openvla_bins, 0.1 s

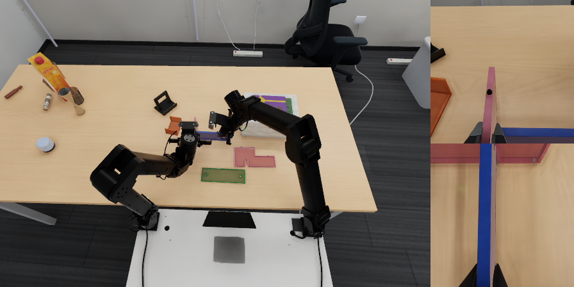R 22 -40 1023, -50 41 76, 8 -85 51, 8. L -94 -54 982, 8 -63 77, 100 5 -6, 6. Camera 905, -2 -51 -86

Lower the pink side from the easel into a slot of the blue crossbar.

129 130 129 126 129 127 76 128 128 128 128 128 128 68
